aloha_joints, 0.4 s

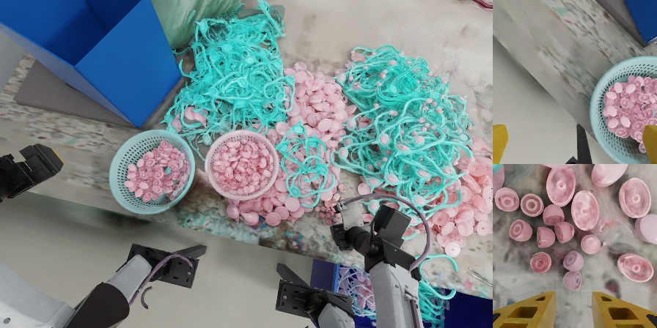R joints -18 73 34 -37 -9 -43, 225 -272 34, 28 9 -96, 44 -90 5, 23. L joints 58 76 98 -85 6 10, 160 450 310, 33 32 -89, 72 -69 1, 94. Camera 151 3 752, 27 6 -96, 22 -98 0
[1.007, 1.330, 1.710, -1.483, 0.112, 0.179, 1.00, -0.311, 1.269, 0.587, -0.651, -0.156, -0.752, 0.25]

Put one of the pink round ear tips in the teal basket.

[1.007, 1.330, 1.710, -1.483, 0.112, 0.179, 1.00, -0.309, 1.278, 0.583, -0.645, -0.159, -0.753, 0.25]
